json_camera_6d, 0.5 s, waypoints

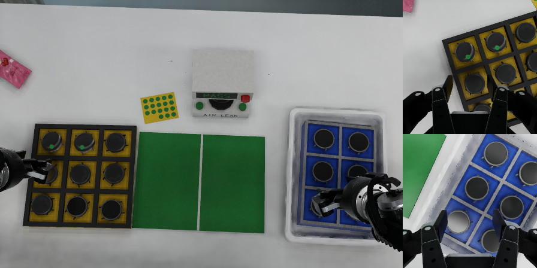R 267 108 991, -14 -4 99, 92 -37 11, 64. L -349 54 1040, 14 -9 99, 95 31 -10, 57. Camera 1101, 0 -28 -96
{"right": {"position": [0.267, 0.108, 0.991], "rotation": [-0.364, -0.927, -0.092, 0.921, -0.373, 0.111], "gripper": 0.064}, "left": {"position": [-0.349, 0.054, 1.040], "rotation": [0.296, -0.947, -0.128, 0.945, 0.309, -0.105], "gripper": 0.057}}

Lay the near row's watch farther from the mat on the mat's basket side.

{"right": {"position": [0.327, 0.147, 1.016], "rotation": [-0.565, -0.824, -0.028, 0.810, -0.562, 0.167], "gripper": 0.064}, "left": {"position": [-0.367, 0.027, 1.009], "rotation": [0.062, -0.993, -0.096, 0.998, 0.064, -0.018], "gripper": 0.057}}
